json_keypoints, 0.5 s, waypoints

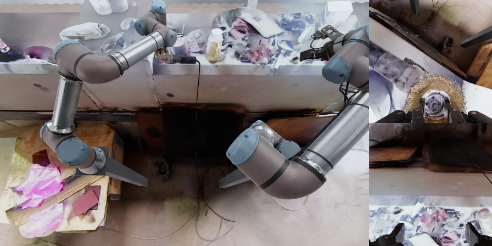R 373 -562 419, 46 0 -89, -1 100 0, 87. L 693 135 101, -4 5 -100, -54 84 6, 29. Camera -203 -17 1087, 37 0 -93, 1 -100 0
{"right": {"points": [317.4, -562.0, 524.9, 373.6, -615.4, 418.8, 372.7, -508.3, 418.5]}, "left": {"points": [697.9, 129.1, 221.2, 680.1, 155.8, 103.0, 706.8, 114.3, 99.9]}}

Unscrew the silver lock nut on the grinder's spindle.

{"left": {"points": [697.7, 129.5, 224.0, 684.4, 139.4, 104.7, 702.7, 130.7, 103.7]}}
